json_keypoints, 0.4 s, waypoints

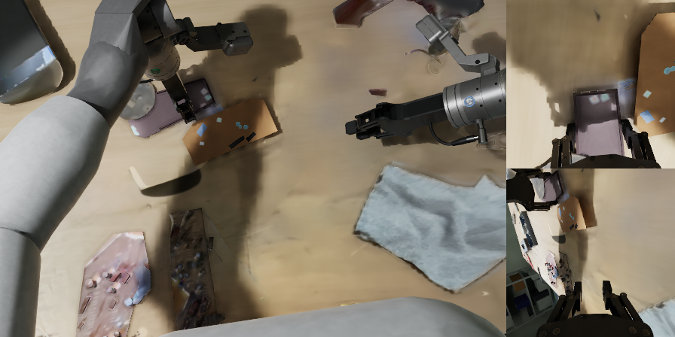R 389 -170 100, 7 79 -61, -6 -61 -79, 26. L 511 90 16, -1 -9 -100, -97 -26 3, 59. Camera 122 25 920, 27 -4 -96, -14 -99 0
{"right": {"points": [380.9, -264.0, 174.0, 390.3, -155.5, 118.6, 387.7, -183.8, 82.0]}, "left": {"points": [511.5, 101.1, 135.0, 472.3, 79.6, 16.8, 548.8, 100.0, 14.2]}}

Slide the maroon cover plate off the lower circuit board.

{"right": {"points": [380.9, -264.0, 173.9, 390.4, -155.6, 118.4, 387.8, -183.6, 82.1]}, "left": {"points": [511.2, 101.4, 134.9, 491.6, 85.1, 16.1, 528.8, 95.1, 14.8]}}
